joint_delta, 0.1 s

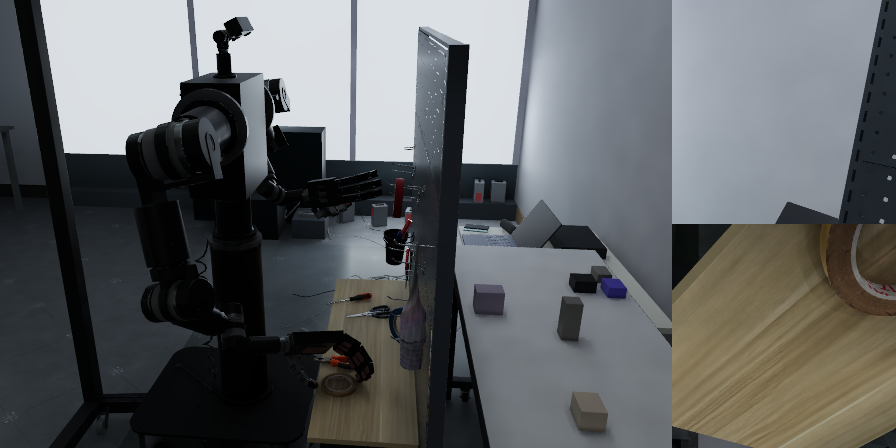R joints 103 -76 -161 -58 -107 40 95, 341 -294 25, 27 41 -87, 94 -30 15, 102, tips -35 86 166, 26 195 215, 23 222 191, 24 241 161. L joints 82 39 157 106 110 -52 127, 356 486 368, 79 1 -62, -62 -3 -79, 122, tips -34 -91 164, 69 -223 214, 65 -250 189, 61 -267 155. Camera 528 -1774 1075, -10 93 -34, 99 11 0

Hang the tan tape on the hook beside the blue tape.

R480487551523422482543492t500501499i490494495m488493495r488492495 Li500500500r500500500
